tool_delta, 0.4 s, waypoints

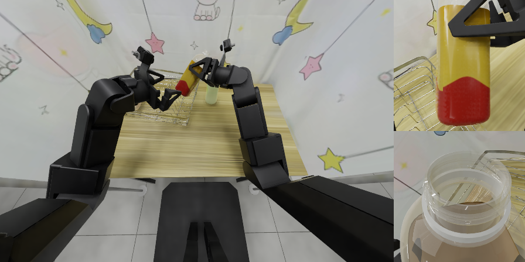R -5 246 400, -86 13 50, 43 71 56, 57. L -92 246 318, 64 35 69, 69 14 -71, 88. Base. Camera 508, 0 87 50, 100 0 0

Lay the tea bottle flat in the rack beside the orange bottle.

R500500500500500500494 L508507556500502502502 B500500501
